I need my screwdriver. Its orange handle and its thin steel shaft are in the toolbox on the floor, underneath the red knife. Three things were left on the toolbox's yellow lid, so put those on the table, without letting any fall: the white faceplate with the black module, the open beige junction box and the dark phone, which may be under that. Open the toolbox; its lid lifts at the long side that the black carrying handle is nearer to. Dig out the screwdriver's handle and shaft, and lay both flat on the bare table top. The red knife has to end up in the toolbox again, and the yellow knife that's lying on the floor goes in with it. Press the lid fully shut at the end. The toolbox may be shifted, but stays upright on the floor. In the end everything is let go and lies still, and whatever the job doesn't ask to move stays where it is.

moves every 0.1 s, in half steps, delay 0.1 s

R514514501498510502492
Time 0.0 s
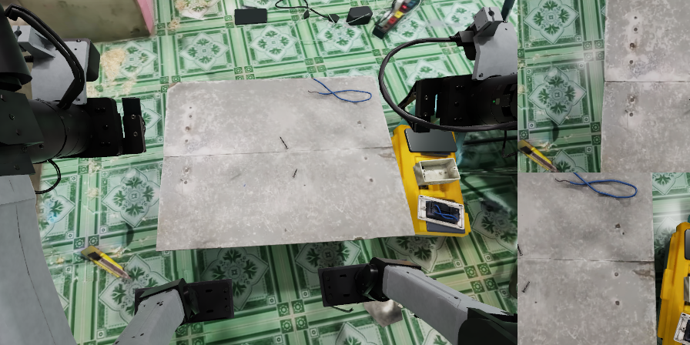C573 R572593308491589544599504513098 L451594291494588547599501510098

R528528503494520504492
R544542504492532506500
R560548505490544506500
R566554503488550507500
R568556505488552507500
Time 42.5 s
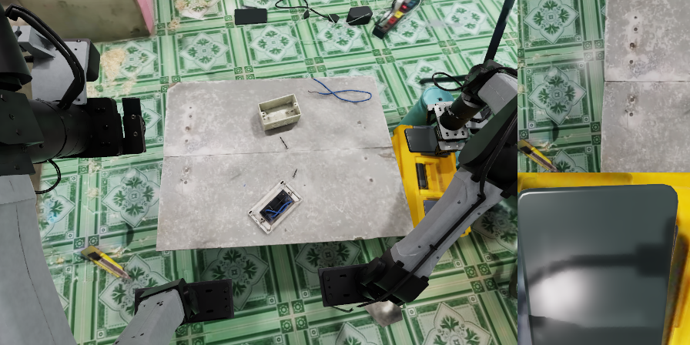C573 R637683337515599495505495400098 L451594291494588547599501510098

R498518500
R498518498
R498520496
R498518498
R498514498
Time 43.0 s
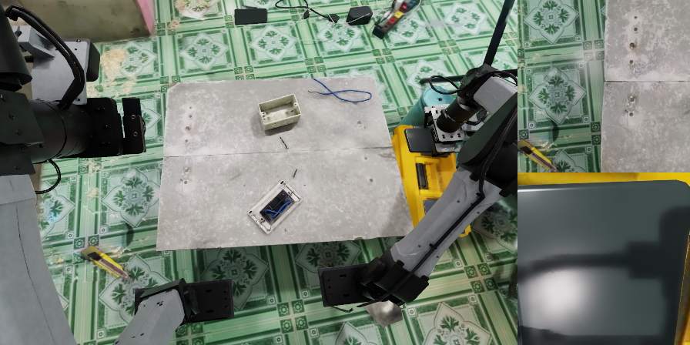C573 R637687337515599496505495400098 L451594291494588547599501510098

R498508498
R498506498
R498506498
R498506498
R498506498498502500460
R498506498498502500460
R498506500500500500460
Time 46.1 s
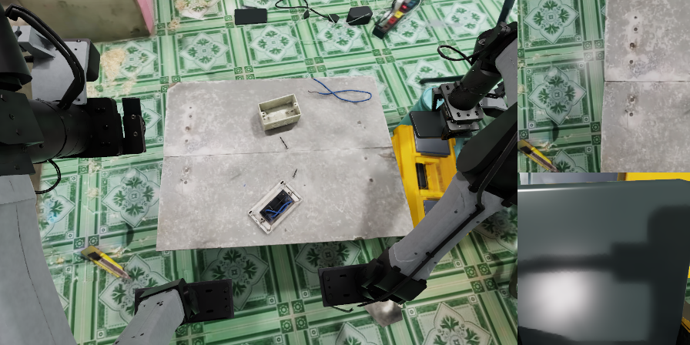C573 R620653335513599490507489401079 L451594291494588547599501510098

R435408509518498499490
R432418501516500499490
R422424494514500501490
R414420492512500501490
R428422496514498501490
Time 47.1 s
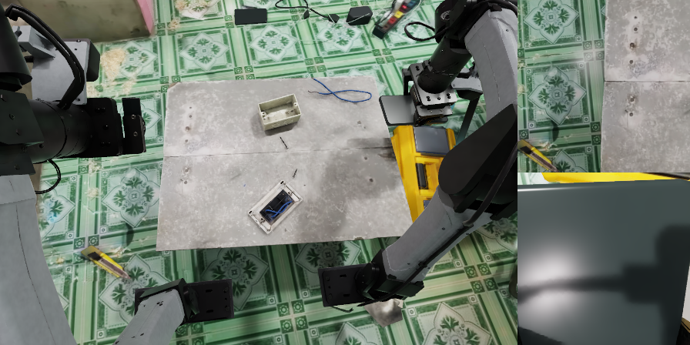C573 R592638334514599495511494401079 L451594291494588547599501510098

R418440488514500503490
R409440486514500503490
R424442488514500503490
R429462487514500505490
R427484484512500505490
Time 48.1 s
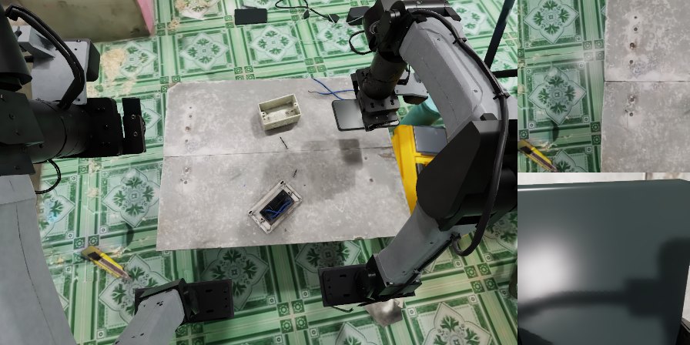C573 R567646331513599498512496401079 L451594291494588547599501510098

R470518491510500504490
R474518495510498504490
R482522503512498505490
R486526501508498504490
R486520499506498502490
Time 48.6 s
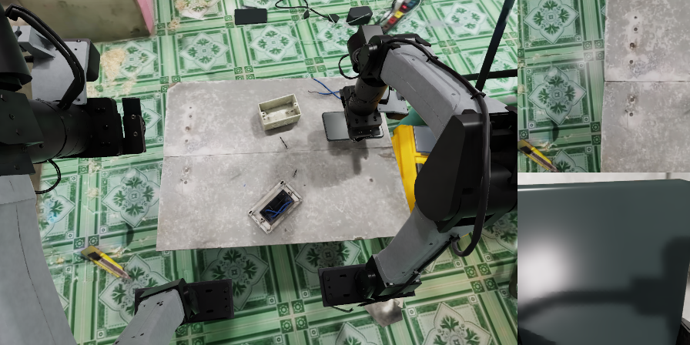C573 R565656330513599500512498401079 L451594291494588547599501510098

R486516501506496502490
R486516499
R486514499
R488510501
R488508501
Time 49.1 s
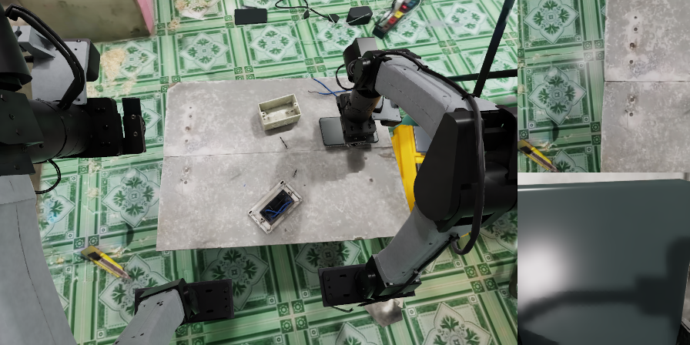C573 R565662329513599502512500401079 L451594291494588547599501510098

R488506501
R488506501
R488506501
R488504501
R488500501
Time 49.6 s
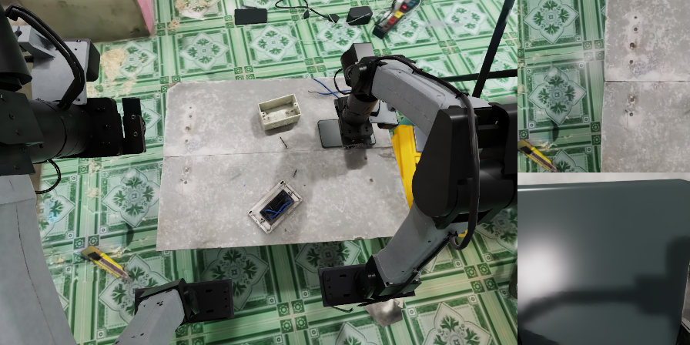C573 R565665330513599503512501401079 L451594291494588547599501510098

R488500497
R490500498
R490500498
R490500498
R490500498
R490500498
R490500498
R492500498
R494498498
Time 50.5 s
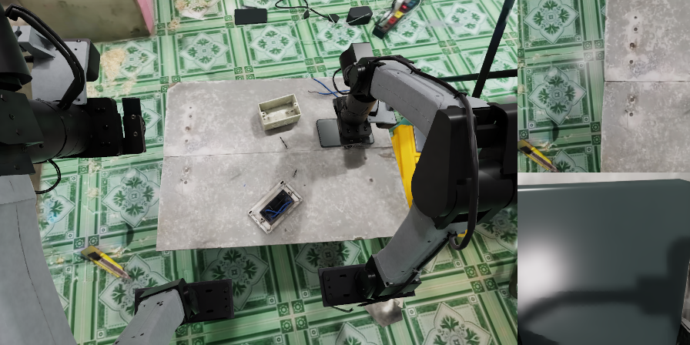C573 R564665330512599503513502401079 L451594291494588547599501510098

hold
hold
hold
R500498500500500502521
R500498500500500502521
R500498500500500502517
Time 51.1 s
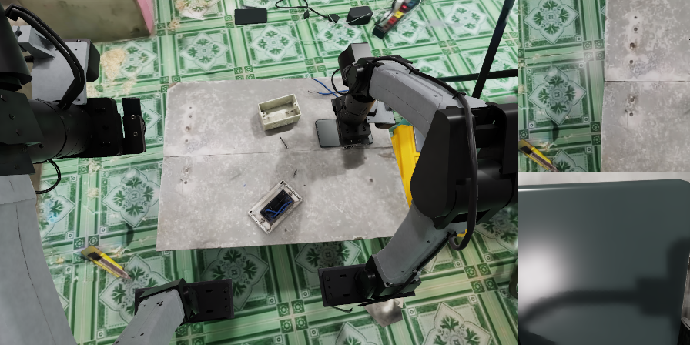C573 R564665330512599503513502401098 L451594291494588547599501510098

hold
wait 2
R500468500
R500436500500502502500
R516400499504504506500
R530374501511506511500
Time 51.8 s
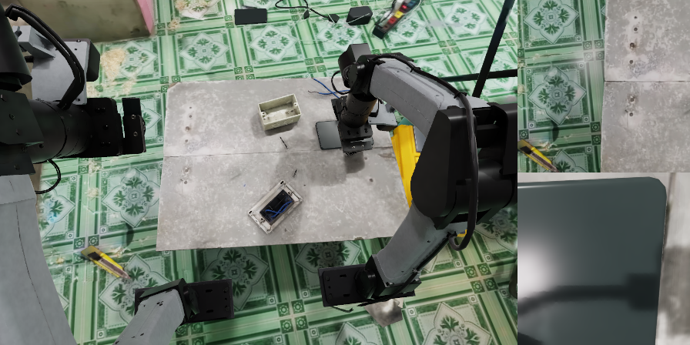C573 R564661325512599495513493401098 L451594291494588547599501510098

R550384494517508513500
R563406491519508511500
R567430477513506511500
R545456476506502508500
R546462470504500508500
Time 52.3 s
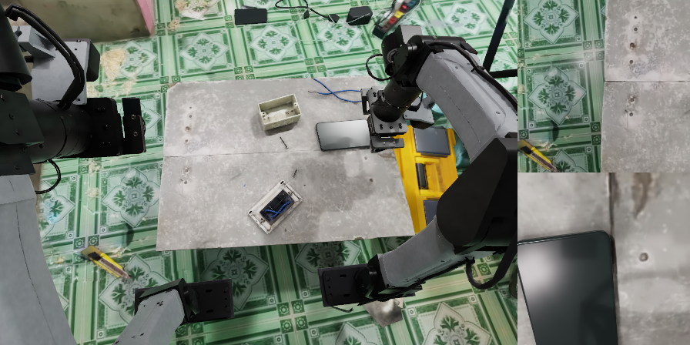C573 R576646321506600499506498400098 L451594291494588547599501510098

R550462464504500508500
R564454455504502510500
R548458470508502506500
R546462468508500506500
R552468460504500508500
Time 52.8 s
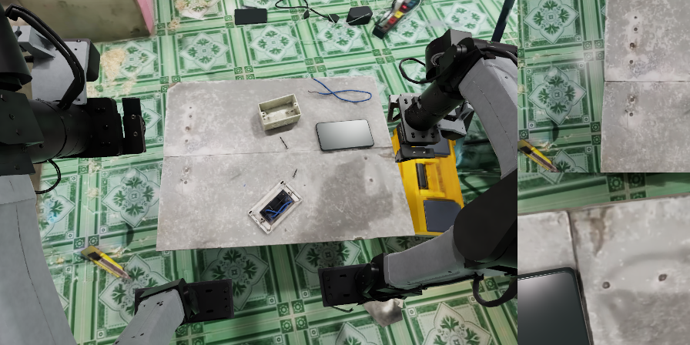C573 R586642315500600497504497400098 L451594291494588547599501510098

R566464451504504510500
R548470468506500506500
R544484468506498506500
R548496462506500508500
R562504451504504508500
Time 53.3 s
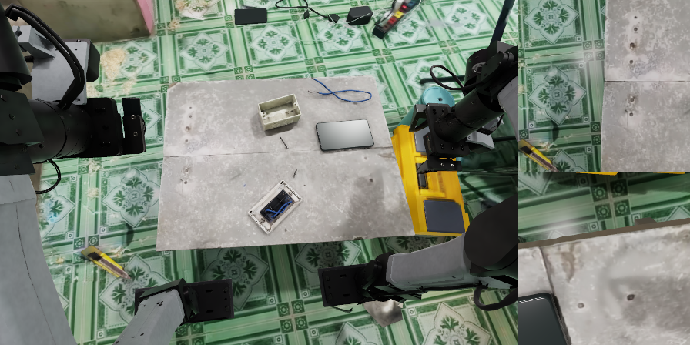C573 R597641306494600494499494400098 L451594291494588547599501510098

R556522459506502506500
R546538468508500506500
R537552472506500506500
R523532481504498504500
R515542487
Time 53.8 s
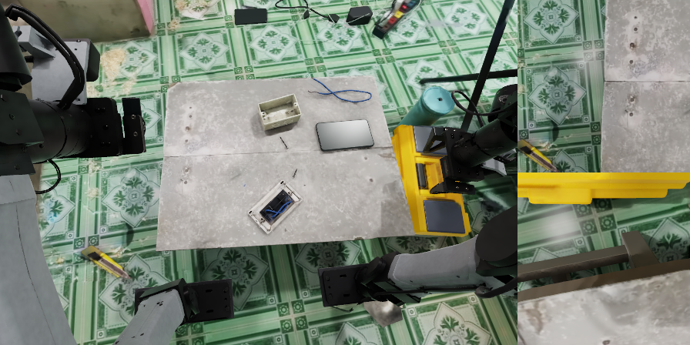C573 R607650299490599495496495400098 L451594291494588547599501510098

R512560493504498504500
R511580485500502506500
R507556486498502506500
R502554490
R506554498
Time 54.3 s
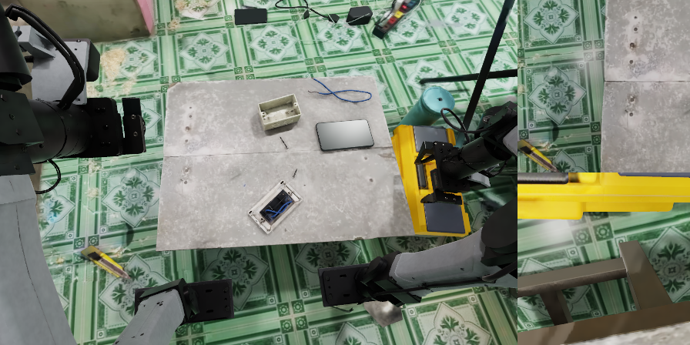C573 R609664298489599496496495400098 L451594291494588547599501510098

R504560492500502504500
R502552490498504506500
R504536494
R504528496
R504524496
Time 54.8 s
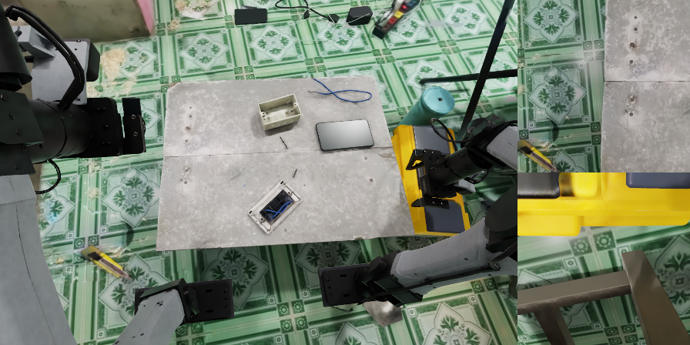C573 R609673296487599495496494400098 L451594291494588547599501510098

R504524496
R504522496
R504518498
R504518498
R506518498
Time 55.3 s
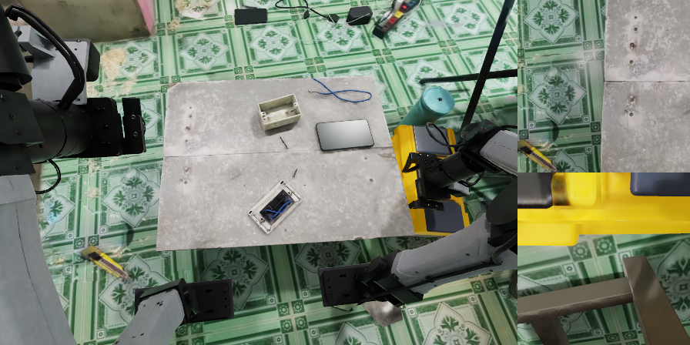C573 R609677296487599495496494400098 L451594291494588547599501510098

R504516496
R504508496
R504504498
R506502500
R506502500
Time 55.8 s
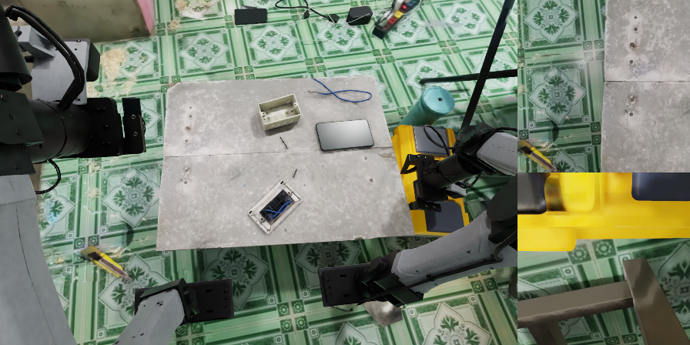C573 R609679296486599494496494400098 L451594291494588547599501510098

R506502500
R506500500
hold
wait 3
R504514500
R506530498
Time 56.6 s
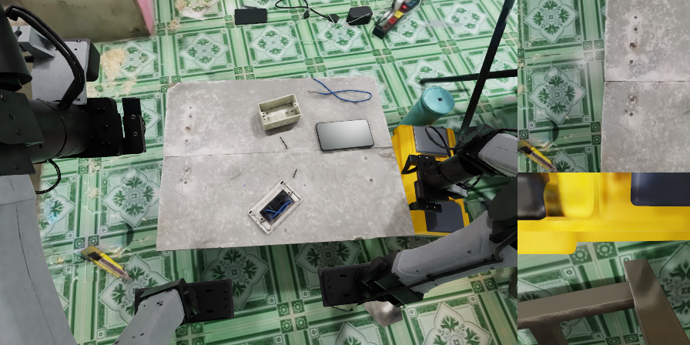C573 R610680296487599496495496400098 L451594291494588547599501510098

R506540494
R506540490
R512532493
R514528493
R520522491500496502500
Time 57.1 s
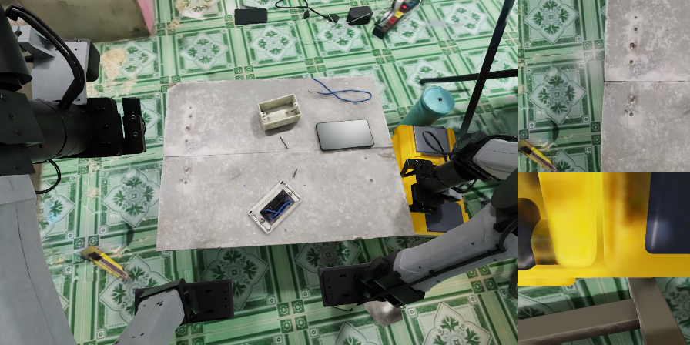C573 R611687295484599496494495400098 L451594291494588547599501510098

R531520485498494498500
R549512476498486494500
R566506465497478488500
R580502458495472484500
R590502452493468482500
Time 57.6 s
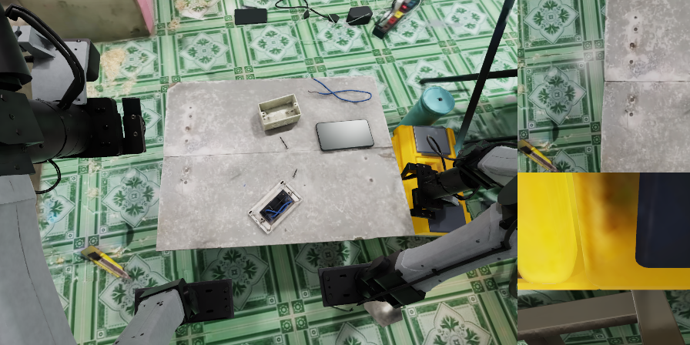C573 R612688292476597499496498400098 L451594291494588547599501510098

R592500452491466480500
R598498457491466480500
R602496459491466478500
R604496461491466478500
R604496463491468478500
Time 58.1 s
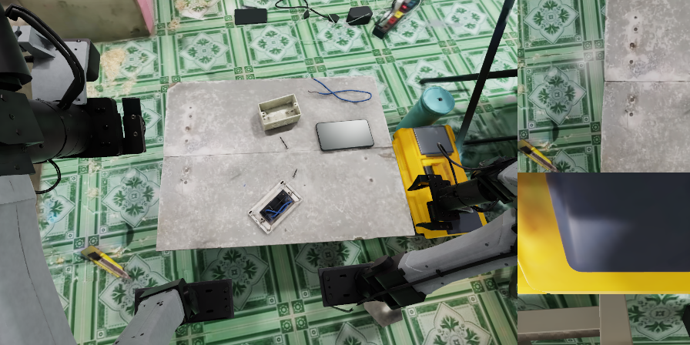C573 R621688285476597497510499401098 L451594291494588547599501510098

R606494465491468478500
R606494467493470480500
R608492467493470480500
R608492471493470480500
R607490473493470480500
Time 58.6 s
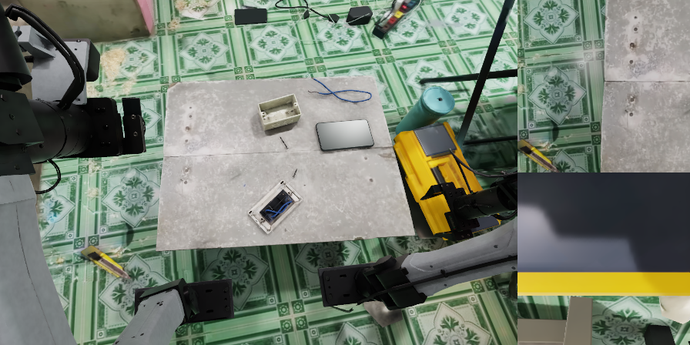C573 R633688279477597493526499404098 L451594291494588547599501510098

R607490473493472480500
R607490475495472480500
R605490477495474482500
R603490479495474482500
R585490486495480484500
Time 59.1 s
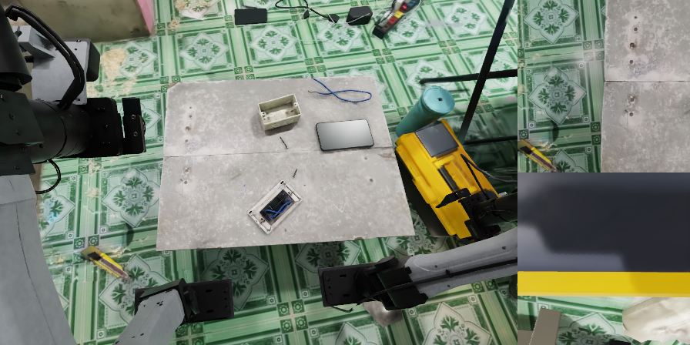C573 R642688276478597491541500409098 L451594291494588547599501510098

R571490489493492482500
R560490493493500480500
R558490493493504480500
R549478490495496472500
R539466486498488466500
